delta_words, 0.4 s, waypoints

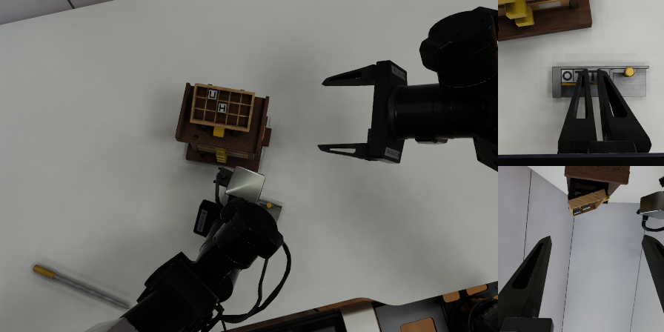R 99 617 188, -78 61 15, -10 12 -99, 76. L -6 803 108, 20 77 60, 95 0 -32, 9. Camera 839, 0 98 20, 100 0 0

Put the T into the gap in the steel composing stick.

R right 0 open 1 L down 5 tipaway 0 close 9
